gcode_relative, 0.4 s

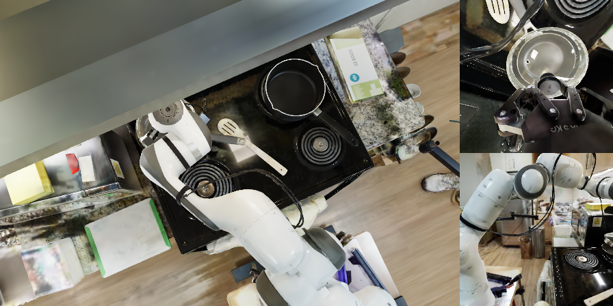R 767 265 227, 23 13 -97, -49 87 0, 53. Camera 452 177 1271, 13 -6 -99, -41 -91 0

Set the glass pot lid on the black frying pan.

G91 G1 X0.8 Y6.0 Z-28.7 A0.1 B0.0 C0.2 S11.6
